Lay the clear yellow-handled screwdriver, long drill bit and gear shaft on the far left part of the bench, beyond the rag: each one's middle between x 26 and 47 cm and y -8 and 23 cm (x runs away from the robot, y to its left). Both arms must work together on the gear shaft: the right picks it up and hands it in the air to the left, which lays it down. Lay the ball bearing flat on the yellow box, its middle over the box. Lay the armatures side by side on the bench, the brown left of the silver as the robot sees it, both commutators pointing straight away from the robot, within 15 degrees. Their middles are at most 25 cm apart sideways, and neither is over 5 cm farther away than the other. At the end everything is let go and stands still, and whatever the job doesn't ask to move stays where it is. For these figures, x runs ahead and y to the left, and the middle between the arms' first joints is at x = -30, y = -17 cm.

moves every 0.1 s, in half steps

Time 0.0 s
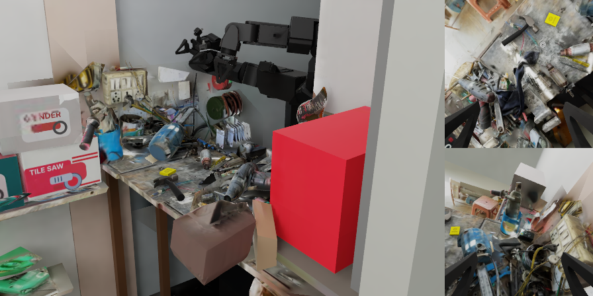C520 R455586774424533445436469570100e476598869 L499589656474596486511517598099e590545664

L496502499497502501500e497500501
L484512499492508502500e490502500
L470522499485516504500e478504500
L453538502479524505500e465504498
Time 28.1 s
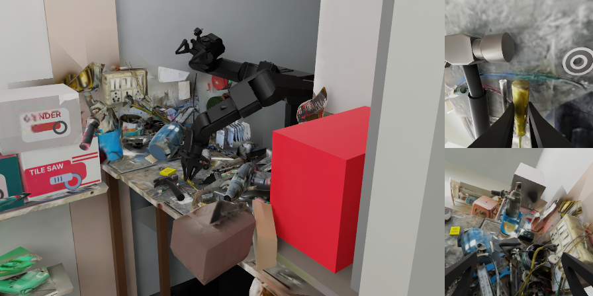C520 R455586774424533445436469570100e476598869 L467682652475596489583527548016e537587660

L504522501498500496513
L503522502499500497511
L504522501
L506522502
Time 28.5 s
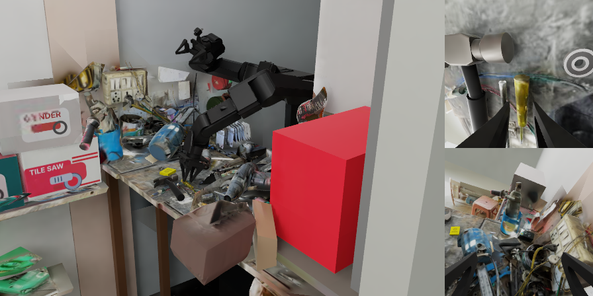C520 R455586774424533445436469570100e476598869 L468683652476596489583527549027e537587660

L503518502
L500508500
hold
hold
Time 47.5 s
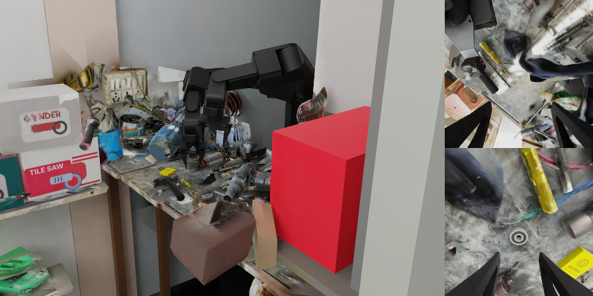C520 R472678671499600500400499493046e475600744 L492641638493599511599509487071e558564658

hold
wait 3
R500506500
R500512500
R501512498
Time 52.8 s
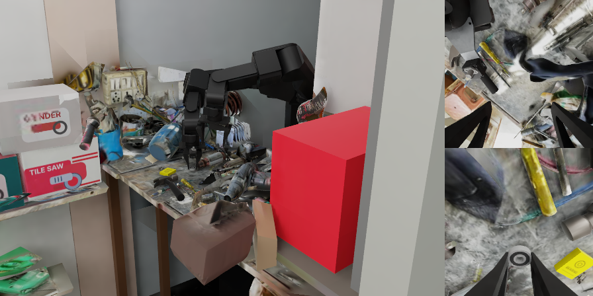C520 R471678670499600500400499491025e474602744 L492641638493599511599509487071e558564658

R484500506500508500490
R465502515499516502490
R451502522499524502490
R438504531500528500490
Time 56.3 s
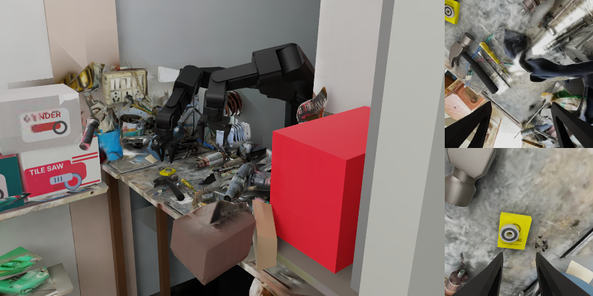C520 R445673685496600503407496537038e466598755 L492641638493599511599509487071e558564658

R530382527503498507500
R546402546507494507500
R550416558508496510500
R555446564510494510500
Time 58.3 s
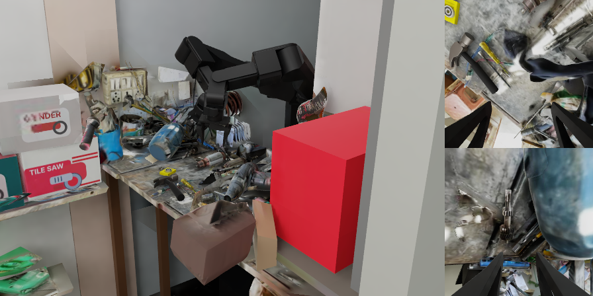C520 R469664733464589527419455538038e468572770 L492641638493599511599509487071e558564658

R522532517506494499500e490530486
R518522517504496501500e491526492
R517520511
R514512507
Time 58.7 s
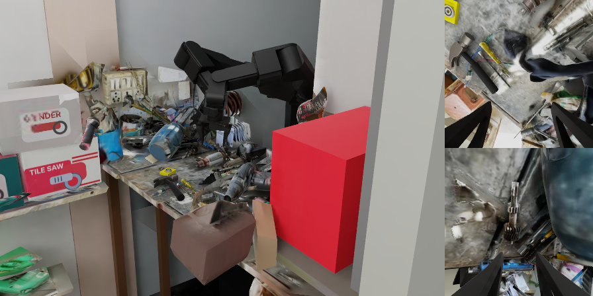C520 R471669735463588529419454537038e466577768 L492641638493599511599509487071e558564658

R511510505
R509512504
R511516505503498499500
R510516507
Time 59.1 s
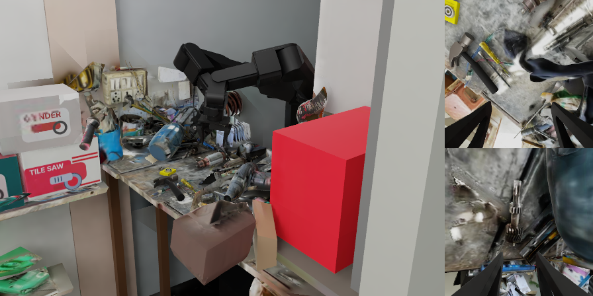C520 R471671736463588530420454538038e466578768 L492641638493599511599509487071e558564658

R509510504
R511504502
R510502500
R510502500
R510502500
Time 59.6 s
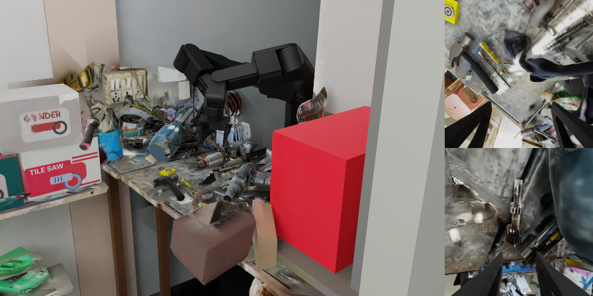C520 R471672736463588530420454537038e465579768 L492641638493599511599509487071e558564658

R509502501
R509500501
R504500501
hold
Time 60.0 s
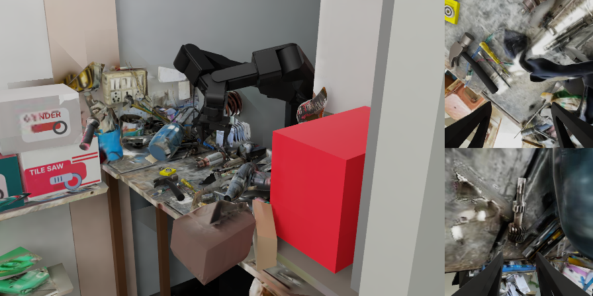C520 R472672736463588530419454536038e466579767 L492641638493599511599509487071e558564658

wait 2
R499506502500500500505
R498510503500500500505
R498510506
R496510507
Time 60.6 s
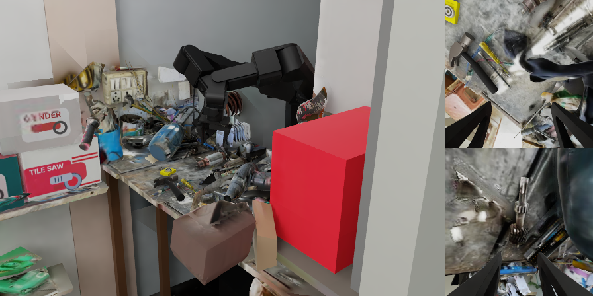C520 R472673736463588530419454536043e465581767 L492641638493599511599509487071e558564658

R494512505
R494514508
R493512507
R491512506
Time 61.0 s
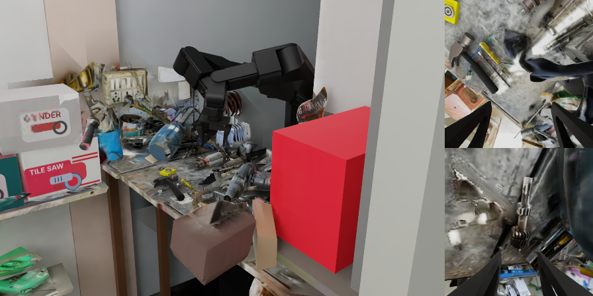C520 R472676737463588530419454535043e465583766 L492641638493599511599509487071e558564658

R491512506
R488512507e487520513
R487512505e485520514
R490514510
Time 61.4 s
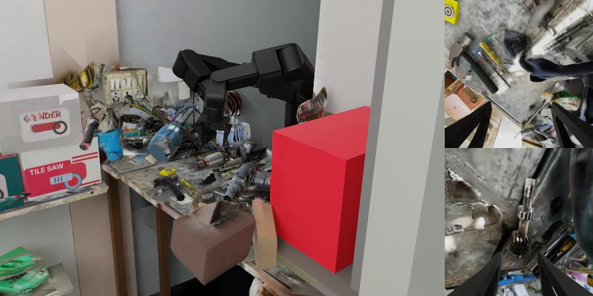C520 R472678737462588529418453534043e463586767 L492641638493599511599509487071e558564658

R488510507
R487510505
R484510506
R482512505
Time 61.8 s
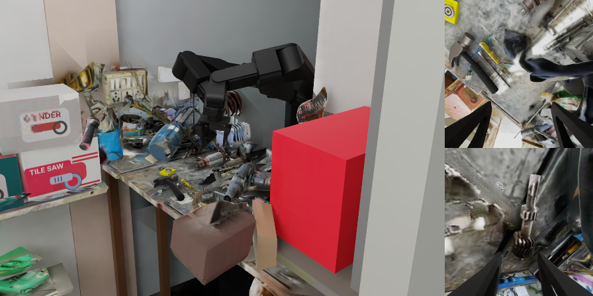C520 R471680738463588530418454533043e462587767 L492641638493599511599509487071e558564658

R481512504
R482512505
R482510505
R481510504e487520515
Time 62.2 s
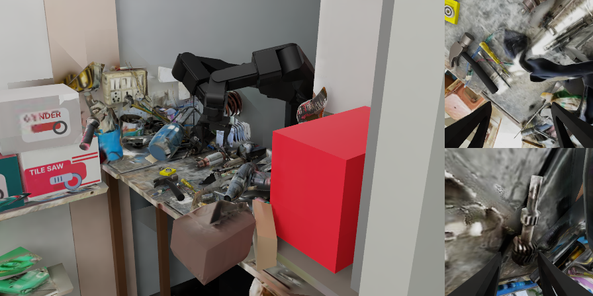C520 R470682739462588529418453533043e462589767 L492641638493599511599509487071e558564658

R481510504e486520517
R486514507500506500500
R484510502
R483510500
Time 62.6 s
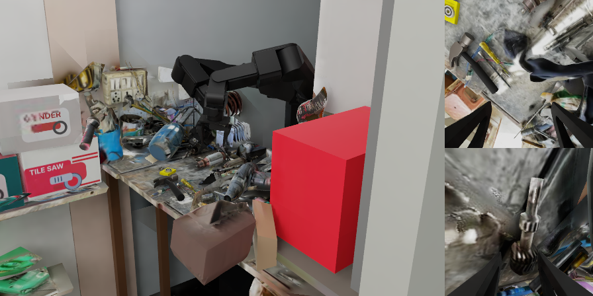C520 R469684739462588529418453533043e460592768 L492641638493599511599509487071e558564658

R483512503
R500500500500500500500
hold
R499498502
R497496501
R497494501
R497492501
R497494501
R492494502499506502500
R484494502497510501500
R483494500497510501500
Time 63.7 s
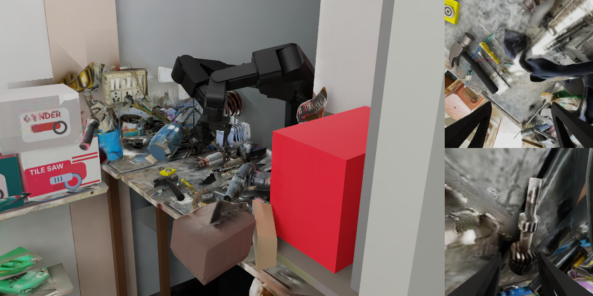C520 R469684739462588529419453534043e460592768 L492641638493599511599509487071e558564658

R486496500497508501494
R486498500497506501495
R488498499
R488498499500506500500
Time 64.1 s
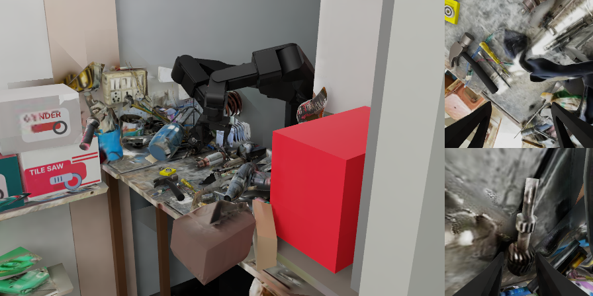C520 R468684739462588529419453535037e460592769 L492641638493599511599509487071e558564658

R490498500
R488498499
R491498499
R491498499
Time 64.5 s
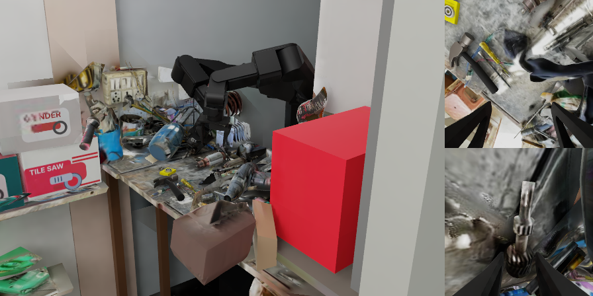C520 R468684739462588530419453536037e460592769 L492641638493599511599509487071e558564658

R494498501
hold
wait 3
R497502501
R495506504
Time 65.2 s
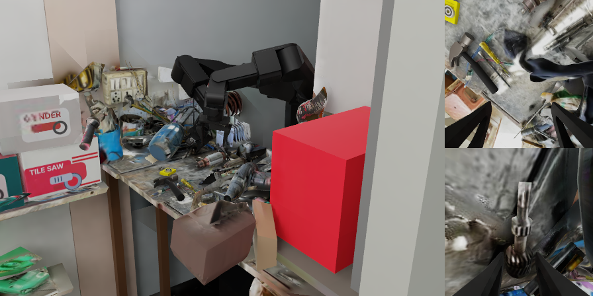C520 R467684739462588530420453537037e460592770 L492641638493599511599509487071e558564658

R495506504500500500494
R498506503500500500494
R499506502500500500466
R499506502500498500469
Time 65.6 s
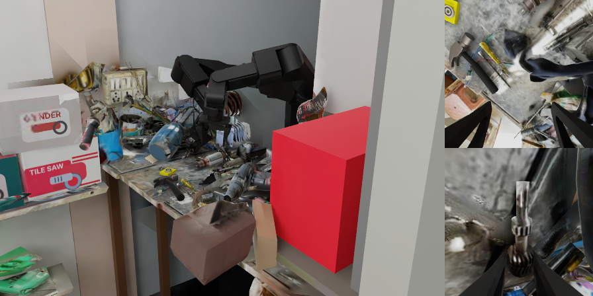C520 R467684740463588530420453537031e460592770 L492641638493599511599509487071e558564658

R499506502500498500470
R501506503500500500471
R501506503500500500471
R508490498
R515476496
R530444489
R541416479
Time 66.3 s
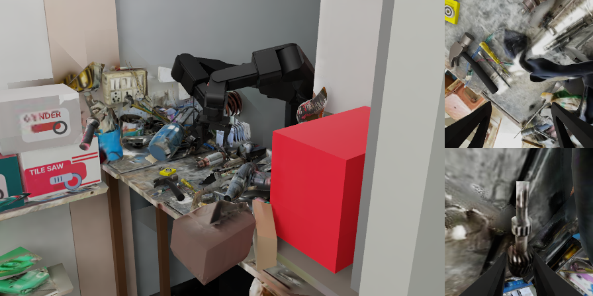C520 R469679740465588532420454539031e460589770 L492641638493599511599509487071e558564658

R535420473495492504490
R528446480498492503490
R519476496
R511486495
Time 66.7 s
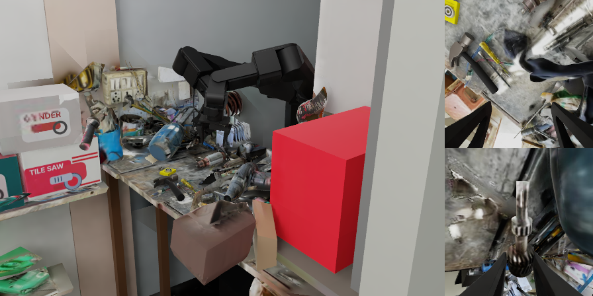C520 R472671737464588531420454538031e463582769 L492641638493599511599509487071e558564658

R508488496
R507488497
R507490497
R507488497
R507492497
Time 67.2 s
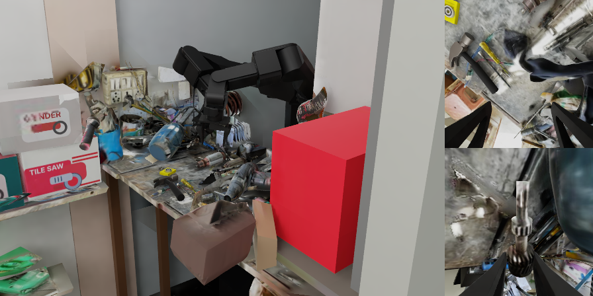C520 R473670737463588530420453537031e464581769 L492641638493599511599509487071e558564658

R506496499
hold
hold
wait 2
R498496496498496499490 L498500503501496503500
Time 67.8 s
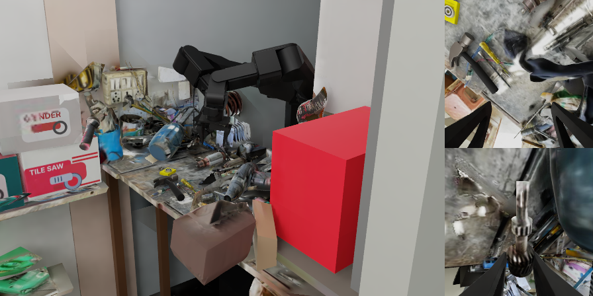C520 R474670737463588530420453537031e464581769 L492641638493599510599508488071e558564658

R497496493497492498490 L496500507501494503500
R490488486492482497490 L493498514505494503500
R486484481489474495490 L494500513505490503500
R477478477485472497490 L488498514505486506500
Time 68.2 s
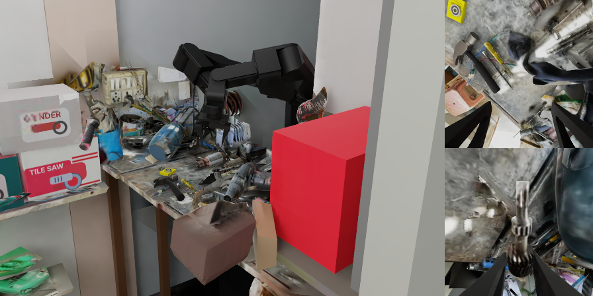C520 R473668733462590520413458525031e464578772 L491639640490599510599511493071e559564657

R476478474485470497490e492476543 L487498515507482507500
R478478475486470500490e494480542 L487502515507480507500
R474476478486470503490 L487506515508480506500e498498503
R477480480487470501490 L487506515510480507495e493492510
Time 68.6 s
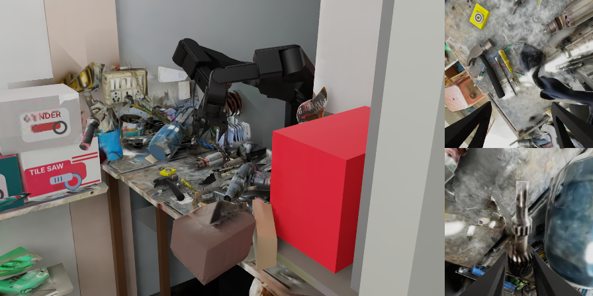C520 R471664726461592501408461506031e463574780 L488639645482597515598516509070e560564656

R476478479487470505490 L494502501501478503495
R474478478487470508490e480512547 L484488513503482507495
R473480479488470507490e475522551 L484488513503482507500
R480488479487472501490 L487494515504480505500
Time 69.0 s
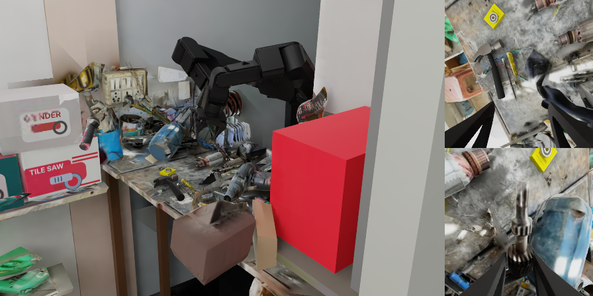C520 R468658721458589482412456485031e461574788 L485638648475595516595521525064e560562658

R477490477488472507490 L490494515505482503500
R472484474488474511490e485520533 L490496518505484503500
R464478475485476514490e483524539 L488500521505484503500
R466482475486476510490 L493500524506484502495
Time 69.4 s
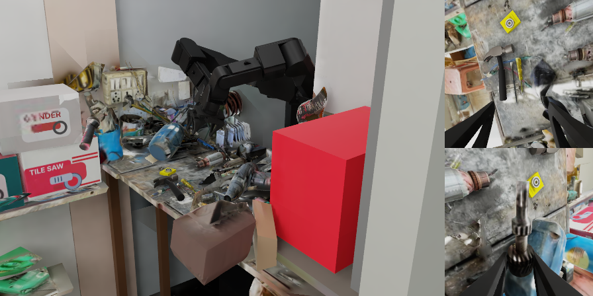C520 R466654715458583464422447468031e459575794 L481636651468593517589523540062e560559660

R471490475489474512490 L493500524506484502495
R466486475489476517490e489520524 L491498523508484503500
R461482479489478519490e485526529 L492500526509484501500
R465484476485480514490 L492500526509484501500
